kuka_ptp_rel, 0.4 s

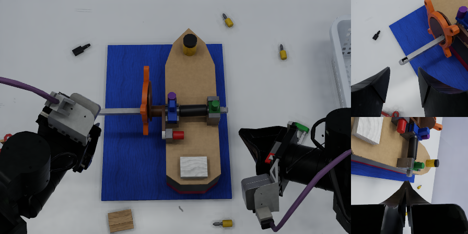R joints 20 57 29 -5 -43 -89, 255 -114 149, 33 85 -40, 54 18 82, 0. L joints -38 50 27 2 -16 7, 273 155 163, 88 -34 -34, -43 -88 -21, 41. Camera 4 4 860, 37 0 -93, 2 -100 1

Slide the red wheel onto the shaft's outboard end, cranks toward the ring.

L: PTP_REL {A1 -1.29, A2 0.26, A3 0.78, A4 -2.82, A5 -5.84, A6 -5.92}
L: GRIP(42.3)
